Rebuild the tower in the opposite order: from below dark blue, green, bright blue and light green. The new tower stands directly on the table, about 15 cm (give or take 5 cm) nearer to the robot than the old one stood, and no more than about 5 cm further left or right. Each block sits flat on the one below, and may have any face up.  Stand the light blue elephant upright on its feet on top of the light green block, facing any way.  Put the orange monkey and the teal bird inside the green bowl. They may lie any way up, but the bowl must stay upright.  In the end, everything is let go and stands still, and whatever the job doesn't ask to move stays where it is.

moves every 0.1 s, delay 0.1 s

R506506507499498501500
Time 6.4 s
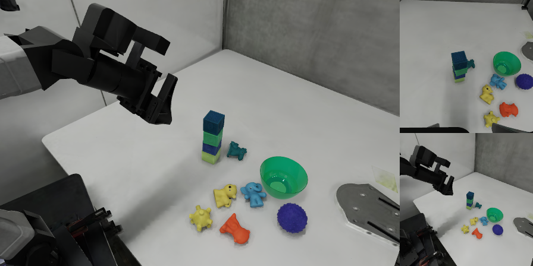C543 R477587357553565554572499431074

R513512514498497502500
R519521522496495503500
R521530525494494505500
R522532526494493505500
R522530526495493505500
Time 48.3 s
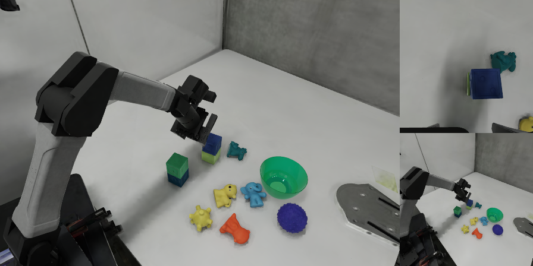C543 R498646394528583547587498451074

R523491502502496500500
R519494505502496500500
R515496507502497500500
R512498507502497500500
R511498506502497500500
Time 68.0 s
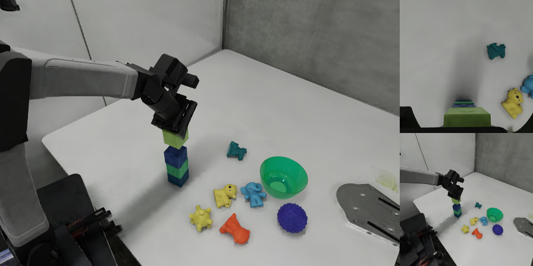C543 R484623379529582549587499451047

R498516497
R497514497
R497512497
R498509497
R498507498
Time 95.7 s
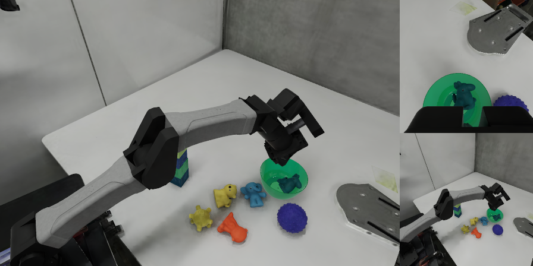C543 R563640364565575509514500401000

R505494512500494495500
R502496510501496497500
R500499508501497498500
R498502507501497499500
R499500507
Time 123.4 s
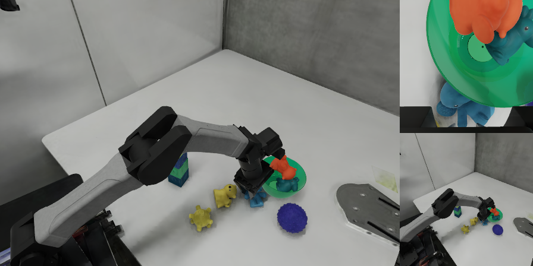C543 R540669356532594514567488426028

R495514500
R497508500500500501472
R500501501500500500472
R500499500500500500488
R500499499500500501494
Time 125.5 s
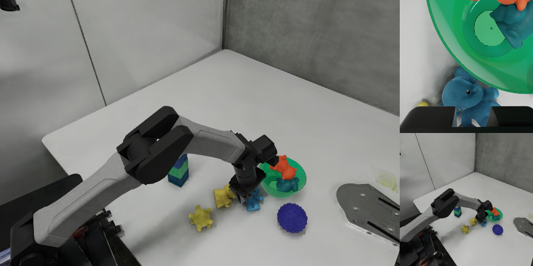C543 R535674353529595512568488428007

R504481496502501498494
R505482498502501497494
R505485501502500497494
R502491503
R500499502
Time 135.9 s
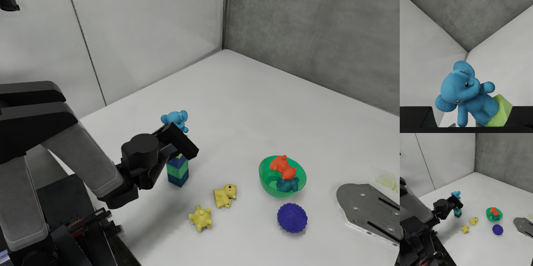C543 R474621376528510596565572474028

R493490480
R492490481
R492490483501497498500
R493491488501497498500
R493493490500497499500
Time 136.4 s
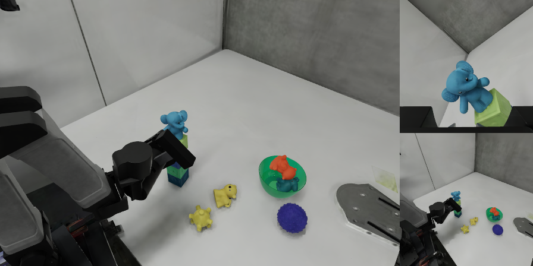C543 R473618369529509595565572474028

R493494491
R495493491
R495494491
R495495491
R495495491
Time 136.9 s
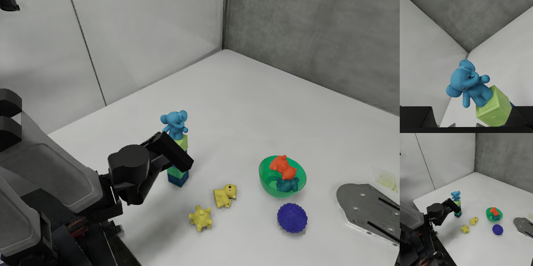C543 R472616365528509596565571474028

R496495494
R497496496
R497498498
R498499498
R498498499
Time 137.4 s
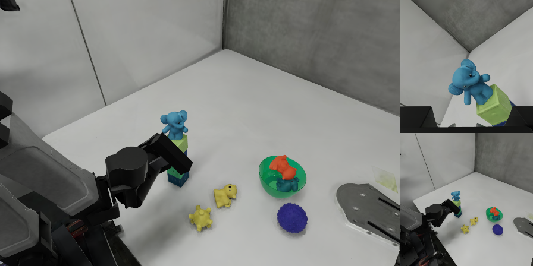C543 R471616363527509596565571475028

R498498499
R499498499
hold
hold
hold
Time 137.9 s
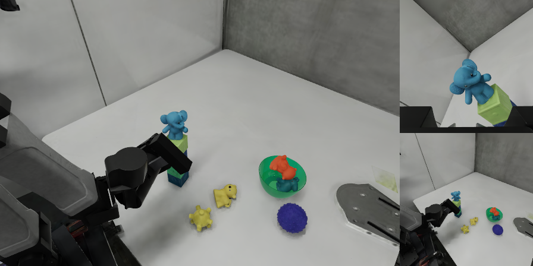C543 R471615363527509596566571475028

hold
hold
hold
hold
hold
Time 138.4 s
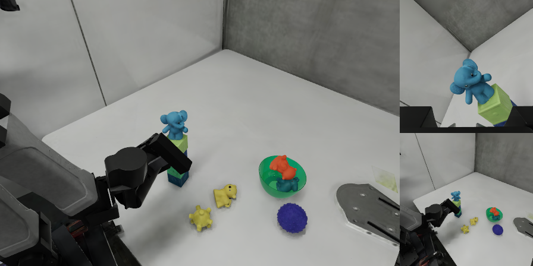C543 R471615363526509596566571476028

hold
hold
hold
hold
hold
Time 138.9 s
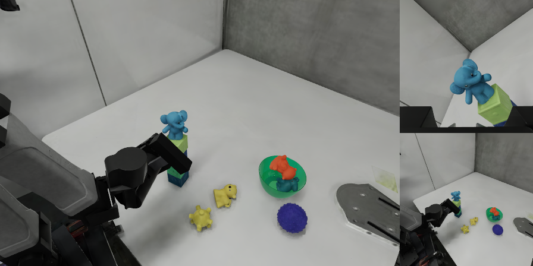C543 R471615363526509596566571476028

hold
hold
hold
hold
hold
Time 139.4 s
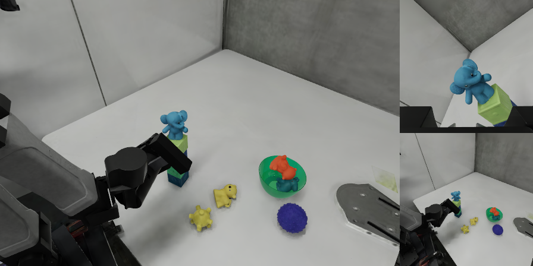C543 R471615363526509596566571476028

done
